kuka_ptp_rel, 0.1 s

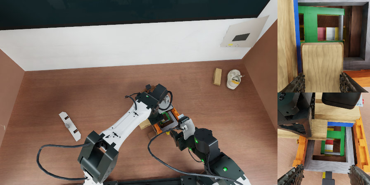R joints 25 35 28 -28 -1 0, 231 -138 189, 73 36 -58, 44 -90 0, 50. L joints -42 114 95 -58 7 24, 312 -56 136, 9 -24 -97, -92 -39 1, 38. Camera 57 43 865, 48 -3 -88, -7 -100 -1

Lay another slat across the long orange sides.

R: GRIP(50.5)
L: PTP_REL {A1 -0.13, A2 0.48, A3 0.68, A4 -0.17, A5 -0.04, A6 -0.16}
L: GRIP(0.0)
